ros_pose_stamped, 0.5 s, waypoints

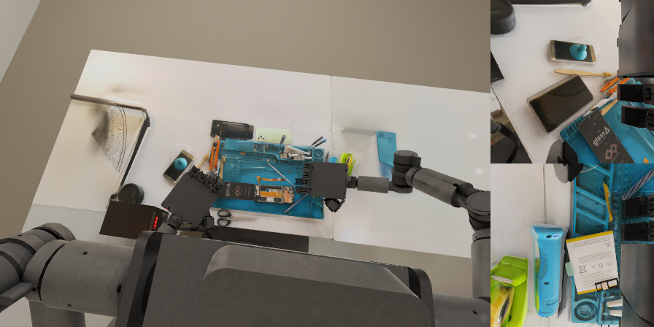R 314 -218 38, 9 -31 -95, -73 -67 15, 71, tips -106 -35 153, -140 -108 148, -121 -131 149, -52 -80 42, -35 -101 41. L 209 220 151, 7 26 -96, 96 23 13, 76, tips -107 43 150, -142 125 146, -117 143 148, -47 84 40, -29 104 40. Camera 87 50 1035, 29 4 -96, 14 -99 0
right_pose: {position: {x: 0.3143, y: -0.2184, z: 0.0381}, orientation: {x: 0.908, y: -0.386, z: 0.106, w: 0.127}}
right_gripper: {position: 0.0715}
right_thumb: {thumb_x: -0.1056, thumb_y: -0.0351, thumb_z: 0.1529}
right_index: {index_x: -0.1396, index_y: -0.1080, index_z: 0.1484}
right_middle: {middle_x: -0.1208, middle_y: -0.1313, middle_z: 0.1486}
right_ring: {ring_x: -0.0515, ring_y: -0.0802, ring_z: 0.0418}
right_little: {little_x: -0.0350, little_y: -0.1014, little_z: 0.0405}
left_pose: {position: {x: 0.2087, y: 0.2202, z: 0.1506}, orientation: {x: -0.607, y: -0.783, z: -0.125, w: 0.055}}
left_gripper: {position: 0.0762}
left_thumb: {thumb_x: -0.1070, thumb_y: 0.0433, thumb_z: 0.1497}
left_index: {index_x: -0.1419, index_y: 0.1252, index_z: 0.1461}
left_middle: {middle_x: -0.1169, middle_y: 0.1427, middle_z: 0.1480}
left_ring: {ring_x: -0.0470, ring_y: 0.0838, ring_z: 0.0396}
left_little: {little_x: -0.0289, little_y: 0.1038, little_z: 0.0398}

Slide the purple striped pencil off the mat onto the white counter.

right_pose: {position: {x: 0.2810, y: -0.2211, z: 0.0384}, orientation: {x: 0.915, y: -0.371, z: 0.099, w: 0.127}}
right_gripper: {position: 0.0698}
right_thumb: {thumb_x: -0.1058, thumb_y: -0.0351, thumb_z: 0.1529}
right_index: {index_x: -0.1395, index_y: -0.1079, index_z: 0.1485}
right_middle: {middle_x: -0.1203, middle_y: -0.1307, middle_z: 0.1481}
right_ring: {ring_x: -0.0515, ring_y: -0.0802, ring_z: 0.0419}
right_little: {little_x: -0.0352, little_y: -0.1015, little_z: 0.0400}
left_pose: {position: {x: 0.2087, y: 0.2202, z: 0.1506}, orientation: {x: -0.608, y: -0.783, z: -0.124, w: 0.054}}
left_gripper: {position: 0.0748}
left_thumb: {thumb_x: -0.1069, thumb_y: 0.0434, thumb_z: 0.1496}
left_index: {index_x: -0.1422, index_y: 0.1254, index_z: 0.1459}
left_ring: {ring_x: -0.0470, ring_y: 0.0838, ring_z: 0.0397}
left_little: {little_x: -0.0289, little_y: 0.1038, little_z: 0.0401}
